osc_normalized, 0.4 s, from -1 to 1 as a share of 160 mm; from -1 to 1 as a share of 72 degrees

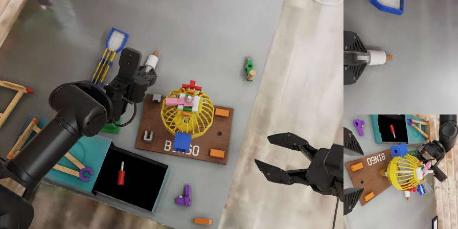R 352 -181 180, 44 69 -57, 84 -54 0, 61. L 639 113 24, 65 -22 -73, -38 -92 -5, 18. Camera 154 42 1013, 33 0 -94, -1 -100 0

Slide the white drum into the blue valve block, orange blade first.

[0.000, 0.000, 0.000, 0.000, 0.000, 0.000, -0.13, -0.004, 0.003, 0.153, 0.000, 0.000, 0.001, 1.00]
